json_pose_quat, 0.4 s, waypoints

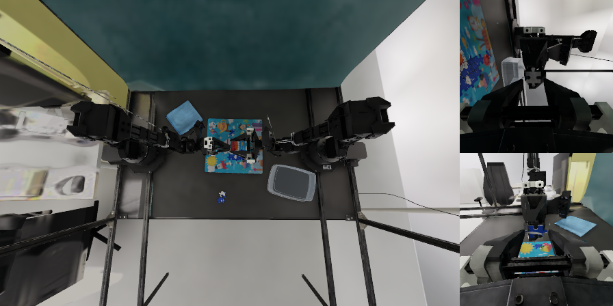R 7 -9 150, 0 100 1, 100 0 -1, 41. L 3 13 149, 1 -100 0, 0 0 100, 36. Camera -156 -10 807, 20 2 -98, 0 -100 -2
{"right": {"position": [0.007, -0.009, 0.150], "rotation": [0.504, -0.499, -0.498, -0.499], "gripper": 0.041}, "left": {"position": [0.003, 0.013, 0.149], "rotation": [0.707, 0.707, 0.005, 0.002], "gripper": 0.036}}

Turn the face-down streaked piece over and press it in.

{"right": {"position": [0.022, -0.041, 0.136], "rotation": [0.432, -0.554, -0.551, -0.449], "gripper": 0.030}, "left": {"position": [-0.008, 0.050, 0.144], "rotation": [0.676, 0.732, -0.065, 0.044], "gripper": 0.035}}
